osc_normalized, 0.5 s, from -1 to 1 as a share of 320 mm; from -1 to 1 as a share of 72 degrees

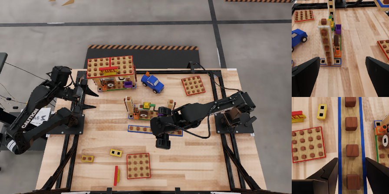R -98 -28 248, 4 50 -87, 100 -10 -1, 31. L 48 269 256, -7 -87 -49, -100 8 -1, 55. Camera -296 6 1050, 42 1 -91, 0 -100 -1

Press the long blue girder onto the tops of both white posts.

[0.208, 0.050, 0.000, -0.010, -0.010, -0.001, 0.56, 0.000, 0.000, 0.000, 0.000, 0.000, 0.000, -0.40]
